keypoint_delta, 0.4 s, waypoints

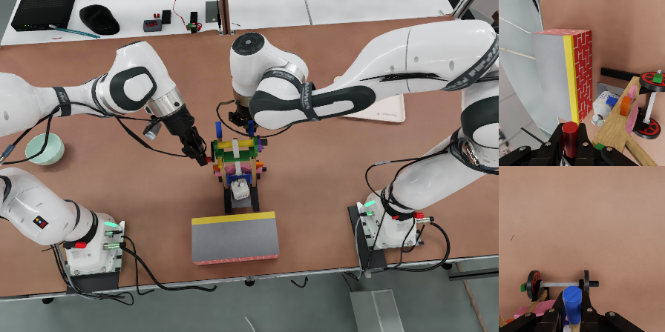R -5 792 503, 2 100 4, 100 -2 9, 19. L -148 769 378, 38 80 -46, -4 51 86, 17. Camera 1050, -1 91 42, 100 1 0

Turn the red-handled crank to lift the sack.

R502503500519500504481501501 L500469502503492490502509519
